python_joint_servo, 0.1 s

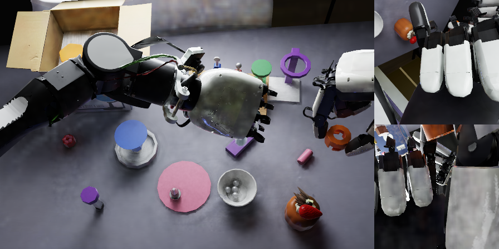R joints -27 -58 94 -86 66 38, 406 -190 145, -70 52 -48, -60 -80 0, 31, tips 40 99 68, 43 42 73, 22 73 5, 37 71 -9, 48 71 -25. L joints 10 -81 84 109 -54 12, 463 -30 140, -9 0 -100, -29 -96 3, 45, tips 44 -107 72, 44 -36 75, 22 -72 11, 34 -72 -3, 47 -70 -18. Camera 136 -7 712, 47 7 -88, 1 -100 -8
right.servo_j([-0.468, -1.018, 1.637, -1.502, 1.147, 0.671])
right.gripper.move(0.031)
right.move_thumb(0.040, 0.099, 0.068)
right.move_index(0.043, 0.042, 0.073)
right.move_middle(0.022, 0.073, 0.005)
right.move_ring(0.037, 0.071, -0.009)
right.move_little(0.048, 0.071, -0.025)
left.servo_j([0.179, -1.409, 1.459, 1.909, -0.947, 0.208])
left.gripper.move(0.045)
left.move_thumb(0.044, -0.107, 0.072)
left.move_index(0.044, -0.036, 0.075)
left.move_middle(0.022, -0.072, 0.011)
left.move_ring(0.034, -0.072, -0.003)
left.move_little(0.047, -0.070, -0.018)

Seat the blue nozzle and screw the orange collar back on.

right.servo_j([-0.460, -1.023, 1.635, -1.511, 1.139, 0.676])
right.gripper.move(0.022)
right.move_thumb(0.040, 0.100, 0.068)
left.servo_j([0.241, -1.339, 1.396, 1.862, -0.967, 0.429])
left.gripper.move(0.069)
left.move_thumb(0.043, -0.113, 0.073)
left.move_index(0.043, -0.031, 0.076)
